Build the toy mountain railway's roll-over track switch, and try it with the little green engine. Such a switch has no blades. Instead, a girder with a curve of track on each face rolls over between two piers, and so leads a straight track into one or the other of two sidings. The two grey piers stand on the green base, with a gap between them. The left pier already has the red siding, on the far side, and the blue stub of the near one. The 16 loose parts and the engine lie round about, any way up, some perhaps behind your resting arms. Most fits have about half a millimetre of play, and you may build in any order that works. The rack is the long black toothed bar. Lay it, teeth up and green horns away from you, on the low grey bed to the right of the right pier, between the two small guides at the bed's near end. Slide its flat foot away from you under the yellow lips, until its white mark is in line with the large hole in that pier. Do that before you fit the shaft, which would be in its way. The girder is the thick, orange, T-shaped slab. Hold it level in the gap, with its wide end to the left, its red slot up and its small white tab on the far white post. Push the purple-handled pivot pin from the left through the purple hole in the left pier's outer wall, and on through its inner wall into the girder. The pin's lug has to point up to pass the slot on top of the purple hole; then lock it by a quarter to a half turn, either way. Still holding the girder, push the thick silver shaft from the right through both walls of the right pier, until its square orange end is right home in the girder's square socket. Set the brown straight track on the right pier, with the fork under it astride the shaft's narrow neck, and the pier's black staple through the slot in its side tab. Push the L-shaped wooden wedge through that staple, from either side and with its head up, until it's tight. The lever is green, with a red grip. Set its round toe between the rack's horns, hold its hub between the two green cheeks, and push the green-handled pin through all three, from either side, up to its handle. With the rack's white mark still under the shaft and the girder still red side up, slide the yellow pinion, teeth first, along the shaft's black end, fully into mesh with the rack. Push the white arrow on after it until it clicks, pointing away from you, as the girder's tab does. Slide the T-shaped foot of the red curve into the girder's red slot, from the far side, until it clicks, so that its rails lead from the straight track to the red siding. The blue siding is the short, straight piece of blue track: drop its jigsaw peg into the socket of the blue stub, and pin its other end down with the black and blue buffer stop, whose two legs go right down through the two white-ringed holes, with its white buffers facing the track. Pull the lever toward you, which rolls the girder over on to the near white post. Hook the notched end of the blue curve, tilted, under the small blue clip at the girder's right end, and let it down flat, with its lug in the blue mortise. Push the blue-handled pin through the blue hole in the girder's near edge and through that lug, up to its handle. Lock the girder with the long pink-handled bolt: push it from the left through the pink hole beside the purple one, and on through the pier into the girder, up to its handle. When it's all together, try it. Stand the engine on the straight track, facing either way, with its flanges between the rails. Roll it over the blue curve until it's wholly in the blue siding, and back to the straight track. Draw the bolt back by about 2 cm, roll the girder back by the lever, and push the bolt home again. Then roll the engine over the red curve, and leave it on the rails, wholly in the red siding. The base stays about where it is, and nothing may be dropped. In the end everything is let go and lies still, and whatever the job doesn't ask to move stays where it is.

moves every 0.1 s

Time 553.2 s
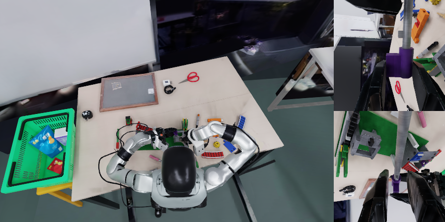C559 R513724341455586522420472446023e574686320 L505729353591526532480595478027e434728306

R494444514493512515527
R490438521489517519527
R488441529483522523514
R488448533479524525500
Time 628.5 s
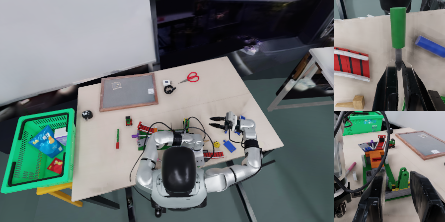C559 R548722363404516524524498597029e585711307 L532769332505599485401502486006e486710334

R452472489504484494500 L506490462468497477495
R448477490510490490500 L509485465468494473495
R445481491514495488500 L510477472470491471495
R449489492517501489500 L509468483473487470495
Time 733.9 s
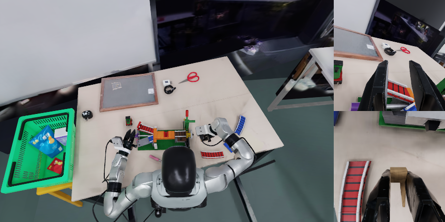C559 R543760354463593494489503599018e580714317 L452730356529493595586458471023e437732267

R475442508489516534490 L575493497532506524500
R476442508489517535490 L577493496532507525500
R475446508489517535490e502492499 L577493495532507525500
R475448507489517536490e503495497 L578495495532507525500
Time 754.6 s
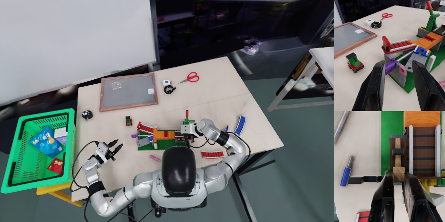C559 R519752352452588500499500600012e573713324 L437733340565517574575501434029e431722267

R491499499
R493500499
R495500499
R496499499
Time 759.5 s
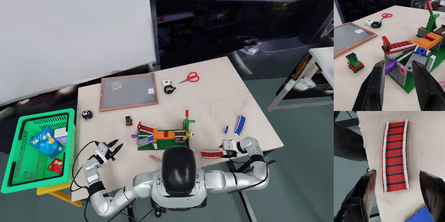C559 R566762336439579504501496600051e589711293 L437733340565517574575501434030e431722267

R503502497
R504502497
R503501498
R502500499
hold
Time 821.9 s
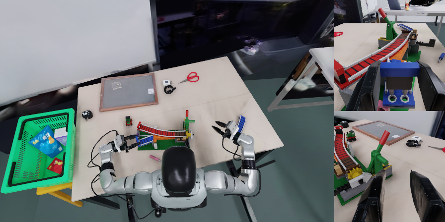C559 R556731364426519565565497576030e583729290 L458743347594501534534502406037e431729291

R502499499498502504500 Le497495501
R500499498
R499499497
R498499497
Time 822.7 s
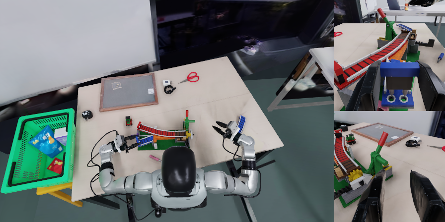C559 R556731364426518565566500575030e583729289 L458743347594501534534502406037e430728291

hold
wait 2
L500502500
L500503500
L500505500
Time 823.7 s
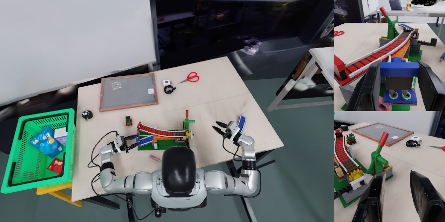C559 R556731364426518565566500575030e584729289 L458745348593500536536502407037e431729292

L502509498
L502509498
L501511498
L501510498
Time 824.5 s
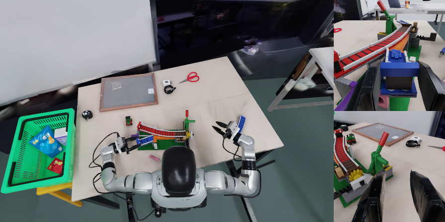C559 R556731364426518565566500575030e584729289 L458749347594501535535502406037e432730294

hold
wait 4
L500500500
L500500500500500500517
L500500500500500500517
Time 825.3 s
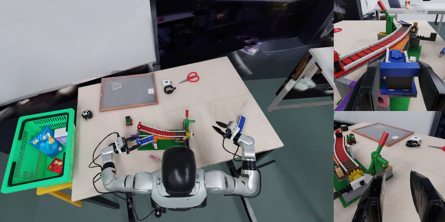C559 R556731364426518565566500575030e584729289 L458749347594501535535502406045e432730294

L500500500500500500514
hold
hold
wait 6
R491501506494500499500 L495493498
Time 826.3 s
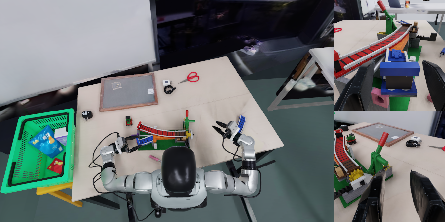C559 R556731364427518565567500575030e584729291 L458749347594501535535502406053e431730293

R482502512489500498500 L490487496
R467504519480500498500 L483480499499494500500
R460508523474501498500 L479477503499489500500
R453512525468502497500 L471475511498480502500
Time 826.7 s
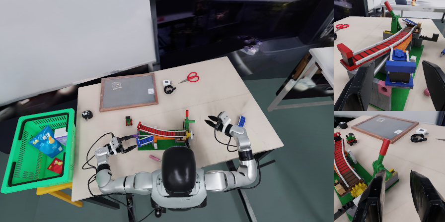C559 R544728373427532561567512574030e583724303 L451744346590506543543500410053e428724289

R452516526465502496500 L466472517497474503500
R458519523465503496500 L465472519497473505500
R464522519467503495500 L467472520499475505500
R475519514474503496500 L473476518500481504500
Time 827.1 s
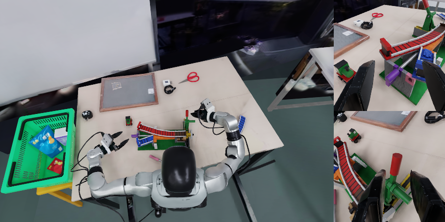C559 R529730381429552548568531566030e574717322 L440738350574516565566499425053e426712284

R482515511481502497500 L478480515501485503500
R493511506489502497500 L487486510502492502500
R498506503495501498500 L494491506502496500500
R500502501 L497494503
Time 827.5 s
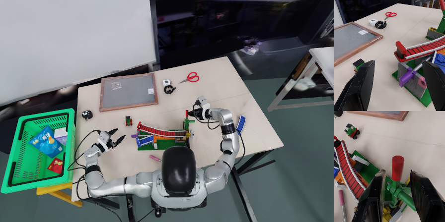C559 R525734384431560540570540559030e568714328 L436734354566519573574501433053e425707284

R498499501 L498496502
R498499502 L498496502
R498498502 L498497501
R498499501 L498498501
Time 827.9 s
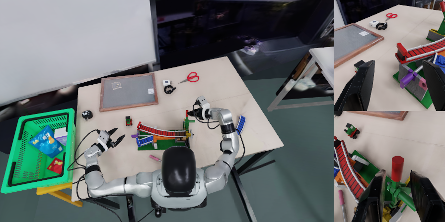C559 R525734384432561540570540559030e568713328 L435733354565518574575501433053e425707284

L499498501
hold
hold
hold
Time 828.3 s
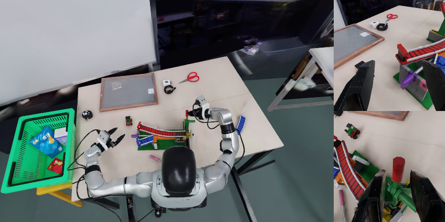C559 R525734384431561540570540559030e567713328 L435733354565517574575501434053e425707284

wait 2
R497503503499501499500
R494506505
R493508505
R497506504
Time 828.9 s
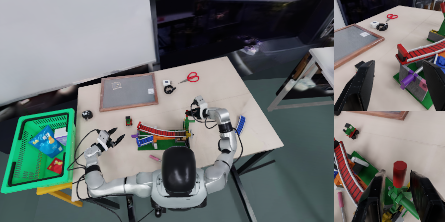C559 R522735385432562540571540558030e565714329 L435733354565517574575501434053e425707284

R497504503
R497505504
R495505504
R497503503
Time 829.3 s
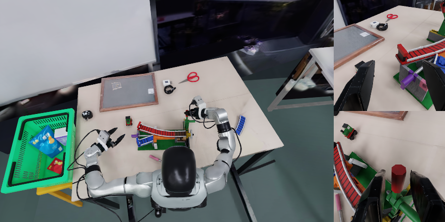C559 R521737386432562540571540558030e564714330 L435733354565517574575501434053e425707284

R497502502
R498502502
R497502501
R497502501
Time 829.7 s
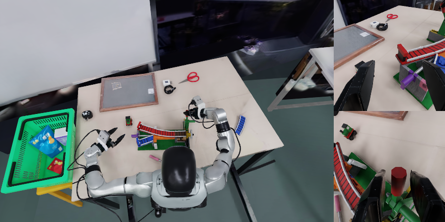C559 R520738387432562540571540558030e563715330 L435733354565517574575501434053e425707284

R498501501
hold
hold
hold
R500499500500500500495
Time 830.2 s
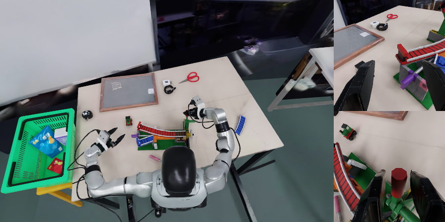C559 R520738387432562540571540558030e563715330 L435733354565517574575501434053e425707284

R500499500500500500495
R500500500500500500495
R500500500500500500495
R500500500499500500495
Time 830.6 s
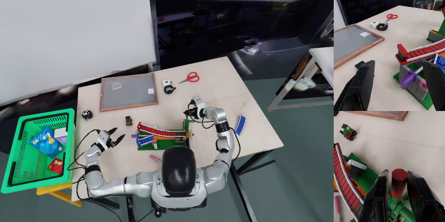C559 R520738387432562540571540558021e563715330 L435733354565517574575501434053e425707284

R500500500499500500495
R500501500500500500495
R500501499500500500495
R500500499500500500495
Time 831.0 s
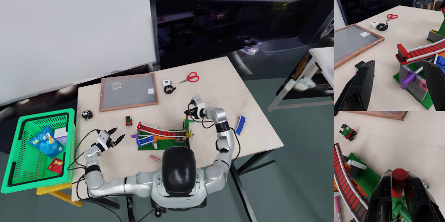C559 R520738387433562540571540557015e563715331 L435733354565517574575501434053e425707284

R499500500500500500495
R500500500500500500495
R500500500500500500495
R500500500500500500508
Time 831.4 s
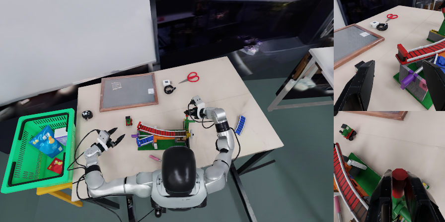C559 R520738387433562540571540557015e563715331 L435733354565517574575501434053e425707284

hold
hold
hold
R500498499504500500500
R500497498507499500500
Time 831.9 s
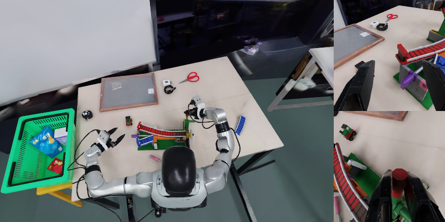C559 R520738387432561541571539559015e564716330 L435733354565517574575501434053e425707284

R500496497509499500500
R500496496510499500500
R500496496510500500500
R500495496511500500500
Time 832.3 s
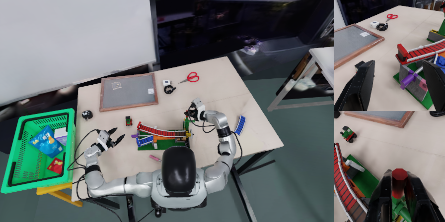C559 R520737386432556548570532564015e566720327 L435733354565517574575501434053e425707284

R500496496510500500500
R500496496510500500500
R500496496510500500500
R500496496511500500500
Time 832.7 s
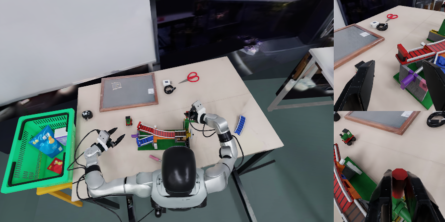C559 R520736384432550554571524567015e568724323 L435733354565517574575501434053e425707284

R501496496511500500500
R500497495511500500500
R500497495511500500500
R500497495511500500500
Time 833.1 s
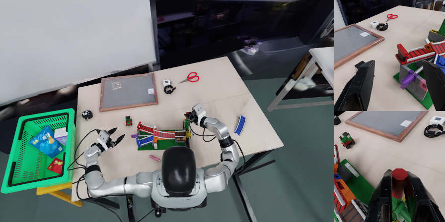C559 R520735383432542560571516569015e570728319 L435733354565517574575501434053e425707284

R501497495511500500500
R501497495510500500500
R500498495510500500500
R500498495511500500500
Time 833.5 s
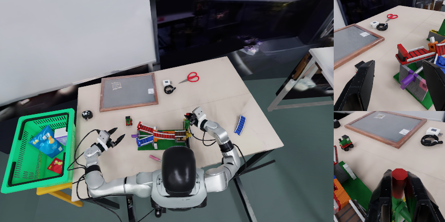C559 R520734381432534565571507570015e572731315 L435733354565517574575501434053e425707284

R500498495511500500500
R500498495511499499500
R500499495511499499500
R500499495511500500500
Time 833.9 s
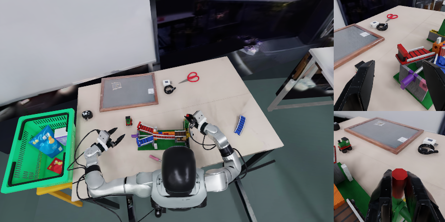C559 R520734379432526568570499571015e573734310 L435733354565517574575501434053e425707284

R500499495511500500500
R500499495511500500500
R500499495511500500500
R500499494511500500500
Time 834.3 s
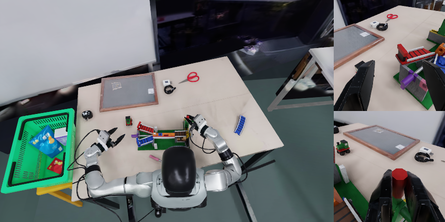C559 R520734378431518571570491570015e573737306 L435733354565517574575501434053e425707284

R499499494511500499500
R499499494511500499500
R499500494511500500500
R499500494512499500500
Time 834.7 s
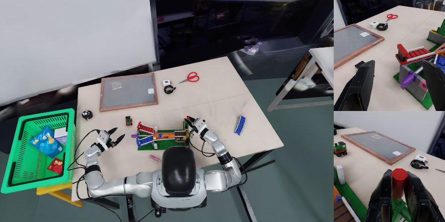C559 R520734376432508573571481568015e572739302 L435733354565517574575501434053e425707284

R500500495511499500500
R500501495511499500500
R500501494511500500500
R500501494511500500500
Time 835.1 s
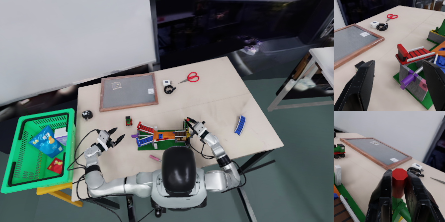C559 R520734374431499573570472566015e571741299 L435733354565517574575501434053e425707284

R500501494511500500500
R500501494511500501500
R500501495509500501500
R500501496508500500500
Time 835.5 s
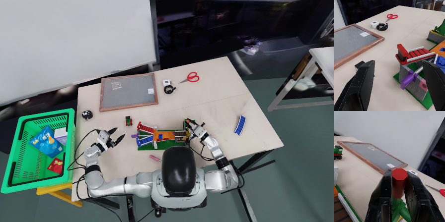C559 R520735373431490572570465562015e569743297 L435733354565517574575501434053e425707284

R500501496506500500500
R500501496506500501500
R500501496506500501500
R500502496506500501500
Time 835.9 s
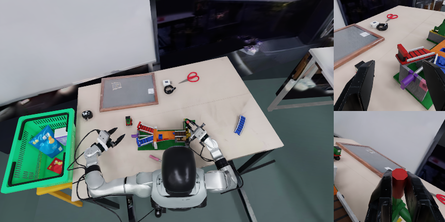C559 R520735372431485571570461560015e568744297 L435733354565517574575501434053e425707284

R500502496505500501500
R500501496505500501500
R500502496505500500500
R500502496505500501500
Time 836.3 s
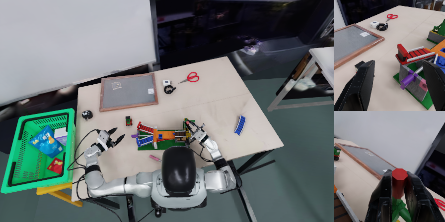C559 R520735371431481570570457557015e567745297 L435733354565517574575501434053e425707284

R500501497503500501500
R500501498
hold
hold
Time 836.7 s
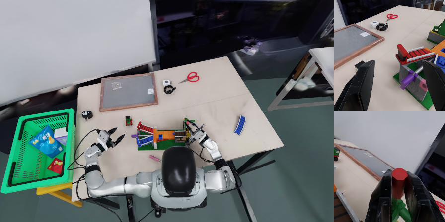C559 R520735371431480570570456556015e566745297 L435733354565517574575501434053e425707284

hold
hold
hold
hold
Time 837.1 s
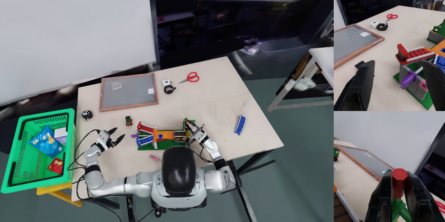C559 R520735370431479570570456556015e566745297 L435733354565517574575501434053e425707284

hold
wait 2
R500500500500500500515
R500500500500500500515
R500502501499500500509
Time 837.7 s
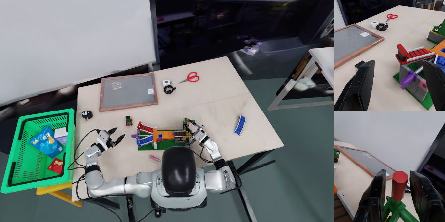C559 R520735370431478569570456556029e566745296 L435733354565517574575501434053e425707284

hold
hold
hold
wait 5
R506501493
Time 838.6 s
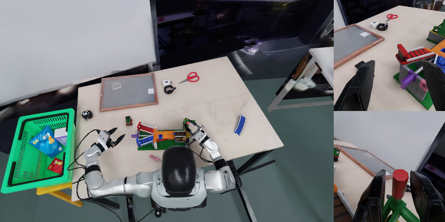C559 R520736370431479570570457556029e567745295 L435733354565517574575501434053e425707284

R513504486
R528502483497505501500
R537496484493510503500
R549492489486518505522
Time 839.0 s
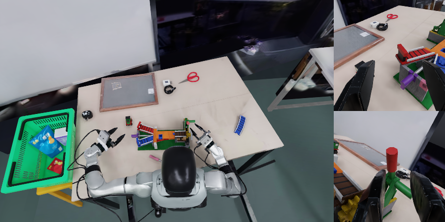C559 R531739365438485577576463554035e571743287 L435733354565517574575501434053e425707284

R557490494481523506522
R560490499478526507512
R559493502476528507500
R557498504475528507500
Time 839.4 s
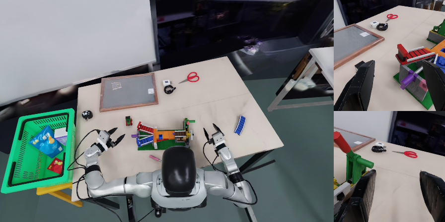C559 R549737365462503593591480537052e578736277 L435733354565517574575501434053e425707284

R556503505474528507500
R556509506474529507500
R555514506474529506500
R555520506473529506500
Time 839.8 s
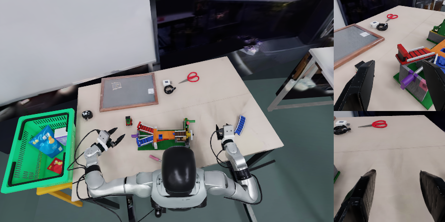C559 R570740368497534594600497505052e583730282 L435733354565517574575501434053e425707284

R558528507472530506500
R560537506472530506500
R561542504472530506500
R556544501474527505500
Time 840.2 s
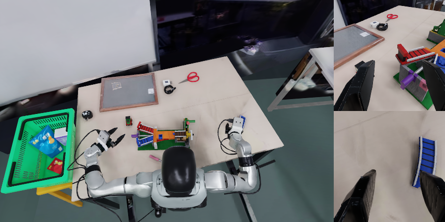C559 R588751373521562576596502472052e584728295 L435733354565517574575501434053e425707284

R551543499477524504500
R541535497482519503500
R532528496486514501500
R522515495492509499500
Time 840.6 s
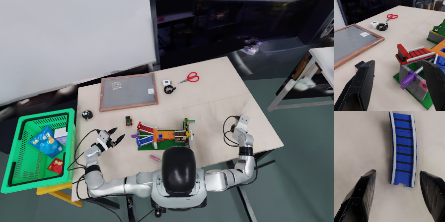C559 R599762374531576557588499453052e582726304 L435733354565517574575501434053e425707284

R514507496496505498500
R508500498
R506497499
R506496500
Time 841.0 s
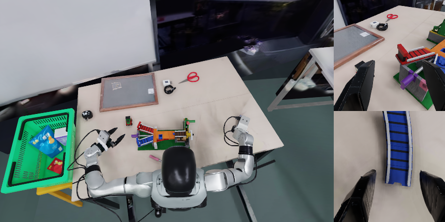C559 R600764373532578554588498452052e582726305 L435733354565517574575501434053e425707284

R506496500
R506496500
R504497500
R503498500
